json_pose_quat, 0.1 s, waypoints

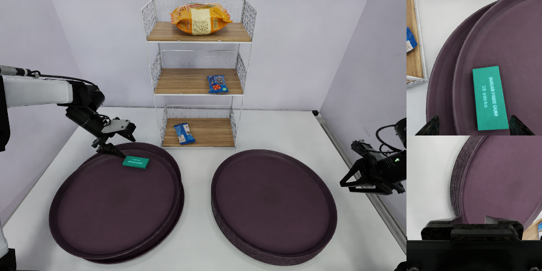R 238 -377 140, 16 48 -86, 8 86 50, 33. L 396 257 107, -4 -65 -76, -96 23 -15, 67. Camera -84 5 589, 75 0 -66, 1 -100 1
{"right": {"position": [0.238, -0.377, 0.140], "rotation": [0.068, 0.061, 0.962, 0.256], "gripper": 0.033}, "left": {"position": [0.396, 0.257, 0.107], "rotation": [0.221, 0.559, -0.754, 0.266], "gripper": 0.067}}

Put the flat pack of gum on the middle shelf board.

{"right": {"position": [0.248, -0.379, 0.149], "rotation": [0.082, 0.051, 0.961, 0.258], "gripper": 0.034}, "left": {"position": [0.382, 0.265, 0.077], "rotation": [0.287, 0.598, -0.706, 0.248], "gripper": 0.068}}
